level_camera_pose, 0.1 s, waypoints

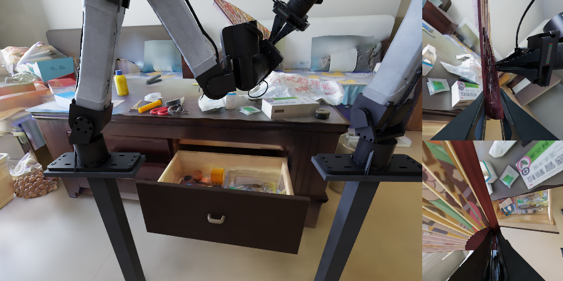R 175 29 674, -51 81 30, 71 59 -39, 9. L 150 66 615, 44 -10 89, 58 -72 -37, 21. Camera 801, -1 45 89, 100 3 0
R544507418449581530571559461009 L537517404544490589558428463021

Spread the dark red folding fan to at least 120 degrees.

R551514413450583525546550427008 L537515404543490590557426465010
